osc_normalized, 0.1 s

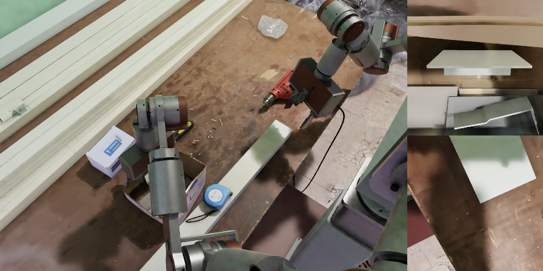R 292 -158 129, 12 22 -97, 89 -46 0, 78. L 546 228 63, 11 -2 -99, -11 -99 1, 75. Camera 141 504 914, 35 -45 -82, -79 -61 0

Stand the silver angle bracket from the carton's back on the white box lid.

[0.000, 0.000, 0.000, 0.000, 0.000, 0.000, -0.82, 0.000, 0.000, -0.037, 0.000, 0.000, 0.000, -0.79]
